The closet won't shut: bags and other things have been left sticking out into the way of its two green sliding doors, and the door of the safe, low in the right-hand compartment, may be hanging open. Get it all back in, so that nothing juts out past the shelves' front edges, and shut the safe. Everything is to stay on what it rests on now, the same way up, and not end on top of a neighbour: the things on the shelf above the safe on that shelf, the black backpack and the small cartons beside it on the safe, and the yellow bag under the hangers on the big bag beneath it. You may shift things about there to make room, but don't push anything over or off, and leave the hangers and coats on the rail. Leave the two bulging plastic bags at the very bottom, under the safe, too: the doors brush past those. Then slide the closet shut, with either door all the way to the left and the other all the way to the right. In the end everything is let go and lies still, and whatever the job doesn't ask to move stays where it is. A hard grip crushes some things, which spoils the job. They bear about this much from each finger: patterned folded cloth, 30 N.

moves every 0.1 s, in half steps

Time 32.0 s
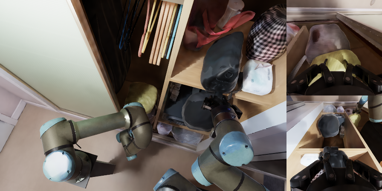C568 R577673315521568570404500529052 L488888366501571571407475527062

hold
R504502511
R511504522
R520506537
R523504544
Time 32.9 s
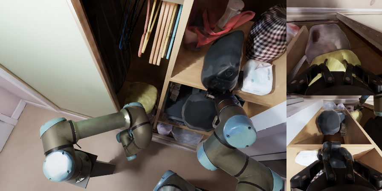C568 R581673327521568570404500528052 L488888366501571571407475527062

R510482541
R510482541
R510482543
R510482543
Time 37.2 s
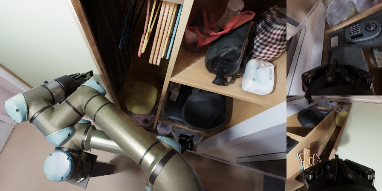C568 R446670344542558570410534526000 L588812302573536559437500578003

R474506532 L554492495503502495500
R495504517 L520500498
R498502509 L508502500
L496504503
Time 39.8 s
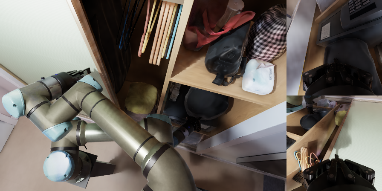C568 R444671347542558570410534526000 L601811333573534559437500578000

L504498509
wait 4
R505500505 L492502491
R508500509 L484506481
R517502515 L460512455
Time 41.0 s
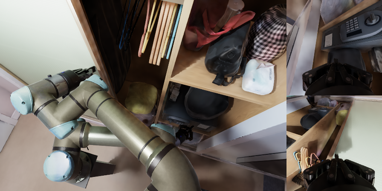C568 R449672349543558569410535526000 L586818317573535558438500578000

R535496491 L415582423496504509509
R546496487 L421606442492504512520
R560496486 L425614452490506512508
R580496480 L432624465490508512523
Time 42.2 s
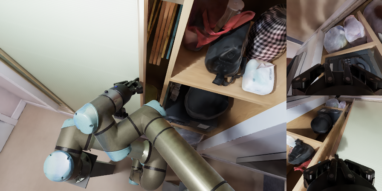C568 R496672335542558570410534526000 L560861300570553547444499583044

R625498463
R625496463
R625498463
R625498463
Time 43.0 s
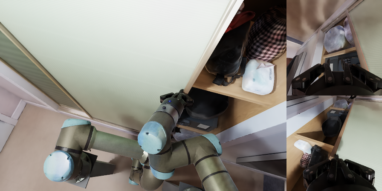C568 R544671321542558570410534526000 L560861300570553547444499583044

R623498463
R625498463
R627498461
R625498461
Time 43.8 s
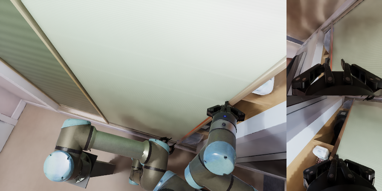C568 R587671308542558570410534526000 L560861300570553547444499583044

R600500470
R602500470
R604500467
R604500467
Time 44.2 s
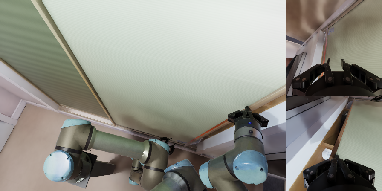C568 R605671303542558570410534526000 L560861300570553547444499583044

R600500468
R590498472
R583498475
R564500481
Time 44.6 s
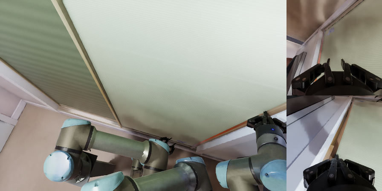C568 R621671298542558570410534526000 L560861300570553547444499583044

R554500483
R533500489
R523498491
R500500500
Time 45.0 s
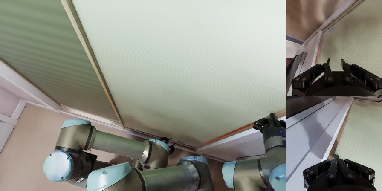C568 R626671296542558570410534526000 L560861300570553547444499583044

R500500500
R484500503
hold
hold
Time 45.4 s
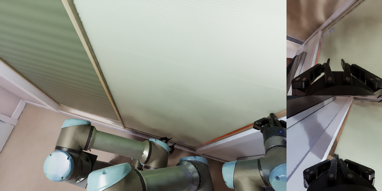C568 R625671297542558570410534526000 L560861300570553547444499583044

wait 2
R504500499
R508500498
R510500498
R510500498
R510500498
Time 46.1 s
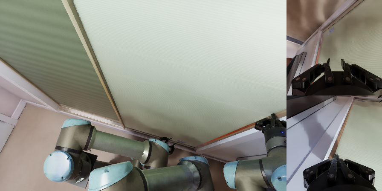C568 R626671296542558570410534526000 L560861300570553547444499583044

R510498498502498498500
R508498498
hold
hold
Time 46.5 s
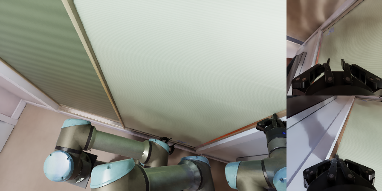C568 R628671296542557570410535526000 L560861300570553547444499583044

hold
R493502497
R486500493
R477498484500500500514
R471496477
R468494472500500500513
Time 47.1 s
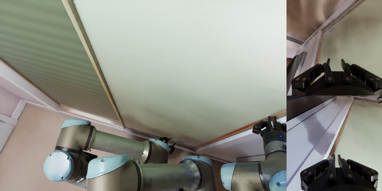C568 R624671294542557570410535526013 L560861300570553547444499583044

R468490470
R472488473500500500507
R477488476500500500507
R482492481500500500510
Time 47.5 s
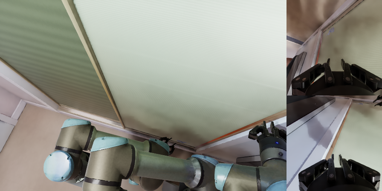C568 R619670289542558570410534526021 L560861300570553547444499583044

R487492484
R492494491500500498505
R495494495
R496498499
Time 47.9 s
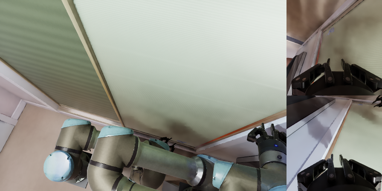C568 R617669286542557570410534526026 L560861300570553547444499583044

hold
hold
hold
hold
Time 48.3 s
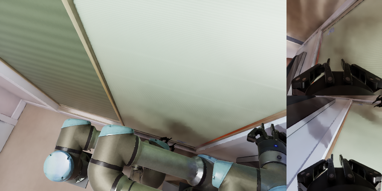C568 R617669286542557570410535526026 L560861300570553547444499583044

hold
hold
hold
hold
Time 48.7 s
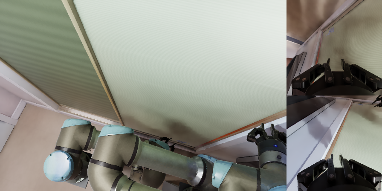C568 R617669286542557570410535526026 L560861300570553547444499583044

hold
hold
hold
hold
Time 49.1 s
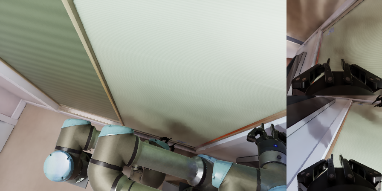C568 R617669286542557570410535526026 L560861300570553547444499583044

done
